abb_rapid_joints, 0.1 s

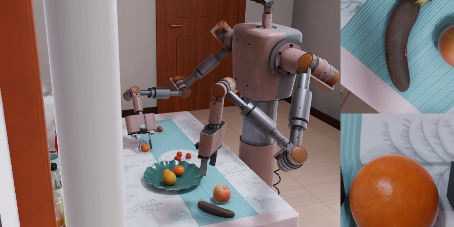R joints 138 -80 -114 -56 60 90 -74, 528 -138 24, 0 59 -81, 100 0 0, 53. L joints -121 -57 118 -120 -52 119 -2, 442 422 178, 7 -7 -99, -72 -70 0, 78. Camera 989 1665 878, -29 -89 -35, -95 31 0
T_ROB_R: MoveAbsJ [138.3,-79.5,-113.8,-56.3,59.5,89.7,-73.8], vmax, fine, tool0;
T_ROB_R: g_MoveTo 53.4;
T_ROB_L: MoveAbsJ [-120.8,-57.5,117.5,-120.1,-51.6,118.8,-1.6], vmax, fine, tool0;
T_ROB_L: g_MoveTo 77.8;

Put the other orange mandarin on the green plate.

T_ROB_R: MoveAbsJ [138.1,-79.6,-113.9,-56.0,59.5,89.3,-74.0], vmax, fine, tool0;
T_ROB_R: g_MoveTo 44.5;
T_ROB_L: g_MoveTo 77.7;
